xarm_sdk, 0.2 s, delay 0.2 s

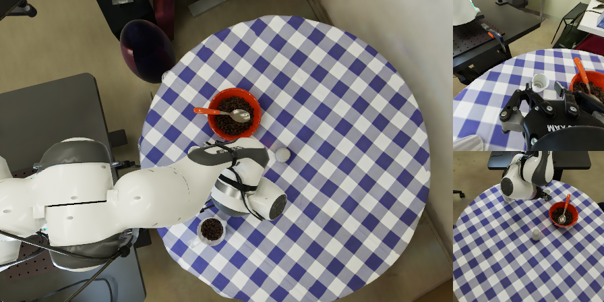R 454 30 70, -49 54 -69, 72 69 3, 61. Camera 512 -52 1332, 1 6 -100, 97 -25 0
arm.set_servo_cartesian([453.7, 30.2, 69.9, 177.7, -46.4, 135.5])
arm.set_gripper_position(594)

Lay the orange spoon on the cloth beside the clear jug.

arm.set_servo_cartesian([465.9, 72.9, 118.3, 177.4, -32.7, 146.4])
arm.set_gripper_position(410)
